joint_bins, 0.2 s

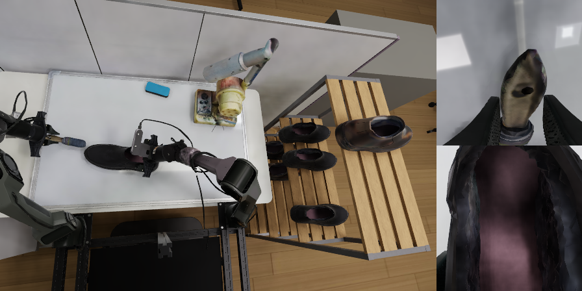R joints 52 109 -62 38 20 -62, 243 67 96, 13 53 -84, 98 -20 3, 75. L joints 27 112 -66 -25 54 -42, 336 387 68, 10 -35 -93, 99 -9 14, 26. Camera 2 7 1057, 27 -25 -93, -9 -97 24

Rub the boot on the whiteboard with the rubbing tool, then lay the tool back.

128 128 128 128 128 128 88 125 130 137 109 118 139 0
